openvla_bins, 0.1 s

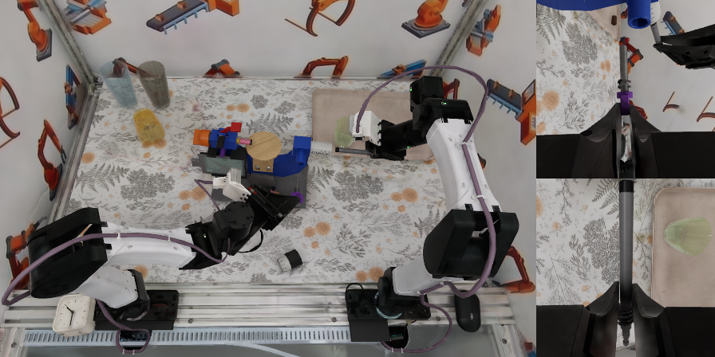R 257 -64 898, -53 16 84, 9 -97 24, 12. L 55 49 852, 60 -57 55, 33 -45 -83, 8. Camera 954, 2 -49 -87

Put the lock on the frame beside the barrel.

128 128 128 128 128 128 0 128 128 128 128 128 128 0
